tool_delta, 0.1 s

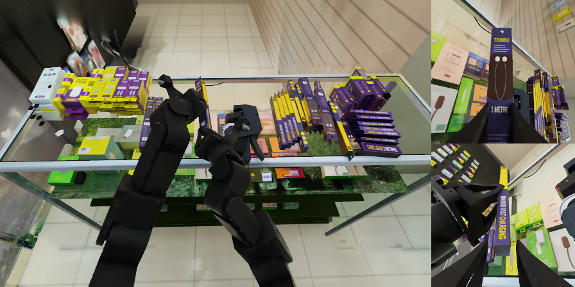R -22 453 365, -36 26 90, 69 72 7, 34. L -42 447 473, 40 50 77, 70 -71 9, 23. Base. Camera 567, 1 81 59, 100 -1 0

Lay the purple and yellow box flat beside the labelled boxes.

R498505474500500500501 L495498502502499503495
